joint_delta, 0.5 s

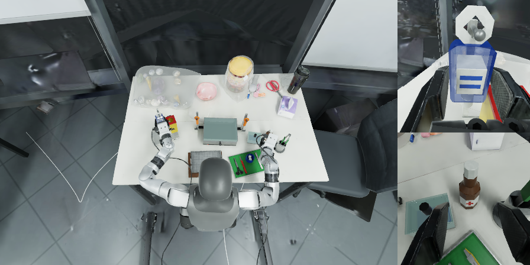R joints -22 -42 -12 -11 65 51 -38, 366 -313 111, 82 -32 -47, -36 -93 0, 51. L joints -41 65 -41 -1 -68 -9 54, 417 287 198, 91 41 1, 41 -91 0, 40. Camera -173 44 1160, 47 3 -88, 5 -100 -1

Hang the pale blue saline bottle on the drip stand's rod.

R500500500500500500500501 L500488494514502495494488
